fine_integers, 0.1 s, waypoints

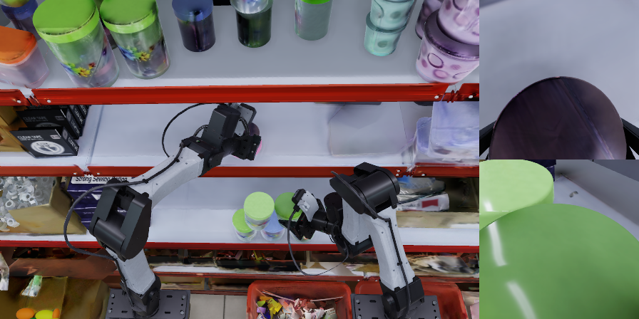R 287 -58 162, 44 79 -43, 87 -49 -1, 74. L 418 69 370, 67 -34 -66, -45 -89 0, 83. Camera -250 -1 1339, 52 7 -85, 4 -100 -6
28666,-5776,16189,-19682,-11367,-12413,7415,41776,6901,37016,26300,-6291,11853,8262

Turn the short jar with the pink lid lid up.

28725,-5864,16157,-19712,-11379,-12388,9804,41360,7125,37504,26271,-6274,11956,7583
